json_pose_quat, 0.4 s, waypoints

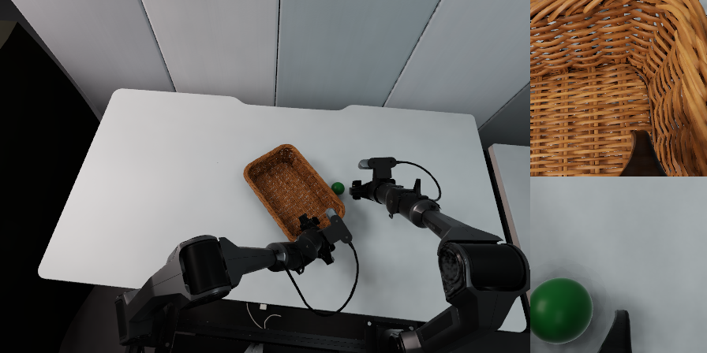R 418 -250 66, 55 8 -83, 15 -99 0, 70. L 271 -119 46, 55 -29 -78, -74 -60 -30, 53. Camera 14 16 886, 44 5 -90, 10 -99 0
{"right": {"position": [0.418, -0.250, 0.066], "rotation": [0.022, -0.954, -0.072, -0.290], "gripper": 0.070}, "left": {"position": [0.271, -0.119, 0.046], "rotation": [0.004, -0.831, 0.448, -0.329], "gripper": 0.053}}

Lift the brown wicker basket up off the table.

{"left": {"position": [0.274, -0.117, 0.047], "rotation": [0.005, -0.833, 0.444, -0.329], "gripper": 0.052}}
